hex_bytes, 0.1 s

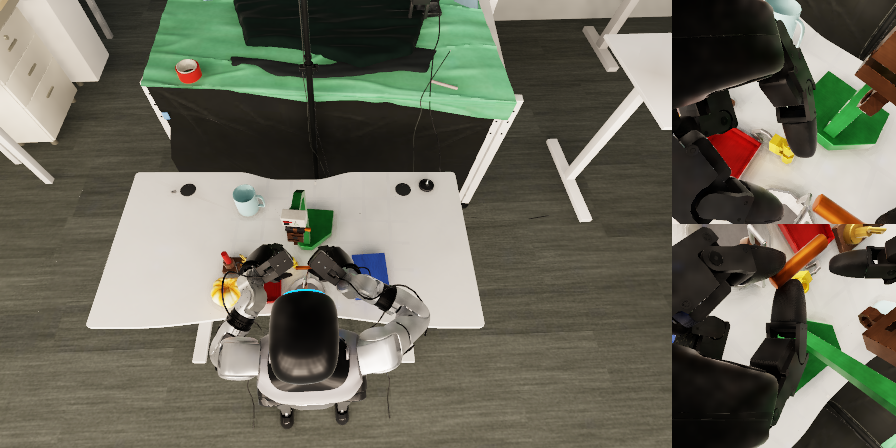R -69 977 430, -81 59 -2, -3 0 100, 9, tips 4 76 128, 3 92 123, -44 44 62. L -136 995 441, 60 80 1, 5 -2 -100, 34, tips 16 -60 131, 15 -99 133, -33 -36 59. Camera 1157, 0 86 50, 100 0 0

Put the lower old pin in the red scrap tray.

7FB7FF804800800800FFF80080080080080080080080080081680B7ED8048567F7947800800800800800800800800800
